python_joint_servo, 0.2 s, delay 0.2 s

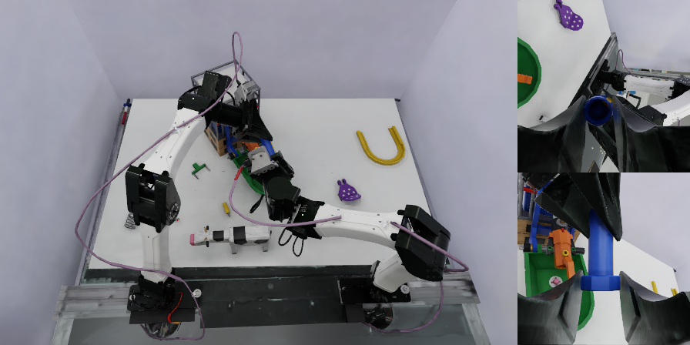R joints 62 91 55 31 54 -25, 320 -7 258, 99 14 -3, 14 -86 49, 38. L joints -21 116 114 -49 59 -28, 370 8 280, 1 -92 -40, -27 -38 88, 27. Camera -169 60 981, 52 -3 -86, -3 -100 2
right.servo_j([1.087, 1.582, 0.963, 0.538, 0.942, -0.439])
right.gripper.move(0.038)
left.servo_j([-0.372, 2.028, 1.994, -0.856, 1.028, -0.481])
left.gripper.move(0.027)

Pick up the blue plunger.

right.servo_j([1.092, 1.574, 0.956, 0.544, 0.938, -0.436])
right.gripper.move(0.057)
left.servo_j([-0.370, 2.022, 1.988, -0.855, 1.028, -0.478])
left.gripper.move(0.000)
